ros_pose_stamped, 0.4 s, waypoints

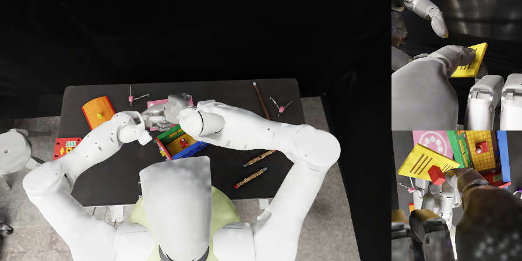R 437 9 333, 45 -17 -88, -50 -86 -9, 29, tips -42 -74 200, -39 -111 199, -20 -74 103, 1 -77 96, 20 -84 87. L 447 6 286, -29 -94 19, 65 -34 -68, 2, tips -38 87 192, -38 97 192, -20 74 102, 0 76 96, 18 82 86. Camera 58 -20 1217, 33 -2 -94, -3 -100 1
right_pose: {position: {x: 0.4374, y: 0.0086, z: 0.3331}, orientation: {x: 0.932, y: -0.264, z: 0.249, w: 0.021}}
right_gripper: {position: 0.0295}
right_thumb: {thumb_x: -0.0416, thumb_y: -0.0737, thumb_z: 0.1998}
right_index: {index_x: -0.0387, index_y: -0.1106, index_z: 0.1987}
right_middle: {middle_x: -0.0198, middle_y: -0.0742, middle_z: 0.1027}
right_ring: {ring_x: 0.0009, ring_y: -0.0771, ring_z: 0.0963}
right_little: {little_x: 0.0202, little_y: -0.0841, little_z: 0.0868}
left_pose: {position: {x: 0.4471, y: 0.0058, z: 0.2855}, orientation: {x: 0.334, y: 0.542, z: -0.747, w: 0.193}}
left_gripper: {position: 0.0021}
left_thumb: {thumb_x: -0.0385, thumb_y: 0.0872, thumb_z: 0.1916}
left_index: {index_x: -0.0380, index_y: 0.0969, index_z: 0.1917}
left_middle: {middle_x: -0.0197, middle_y: 0.0738, middle_z: 0.1016}
left_ring: {ring_x: 0.0002, ring_y: 0.0757, ring_z: 0.0963}
left_little: {little_x: 0.0176, little_y: 0.0818, little_z: 0.0861}

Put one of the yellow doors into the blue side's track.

right_pose: {position: {x: 0.4476, y: 0.0071, z: 0.3122}, orientation: {x: 0.929, y: -0.262, z: 0.261, w: 0.023}}
right_gripper: {position: 0.0288}
right_middle: {middle_x: -0.0197, middle_y: -0.0741, middle_z: 0.1028}
left_pose: {position: {x: 0.4471, y: 0.0058, z: 0.2856}, orientation: {x: 0.334, y: 0.541, z: -0.747, w: 0.194}}
left_gripper: {position: 0.0000}
left_thumb: {thumb_x: -0.0388, thumb_y: 0.0866, thumb_z: 0.1920}
left_index: {index_x: -0.0383, index_y: 0.0976, index_z: 0.1922}
left_middle: {middle_x: -0.0196, middle_y: 0.0737, middle_z: 0.1016}
